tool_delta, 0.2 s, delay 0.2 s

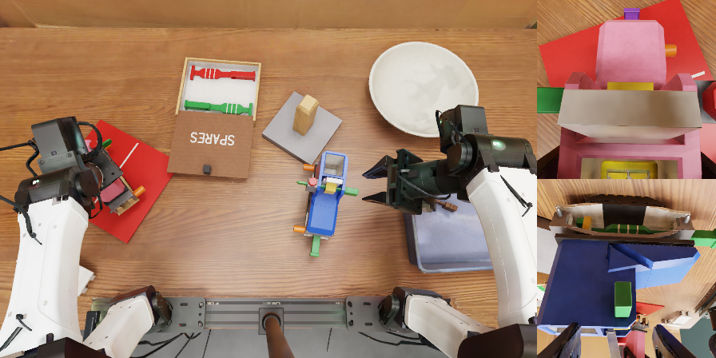R 199 627 182, -58 81 10, -17 1 -99, 44. L -351 661 221, -35 86 38, 75 2 66, 54. Camera 816, 1 95 30, 100 -1 0

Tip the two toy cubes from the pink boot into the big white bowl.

R500500500500500500499 L527503481498509498459
